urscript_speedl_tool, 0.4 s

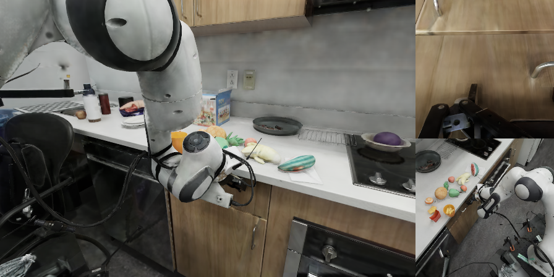R 77 448 650, 31 77 56, -87 0 49, 88. Camera 556, 0 36 93, 100 1 0

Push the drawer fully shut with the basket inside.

speedl(in_tool([0.049, -0.010, -0.143, -0.01, 0.24, 0.00]), a=5)
rq_move(0)
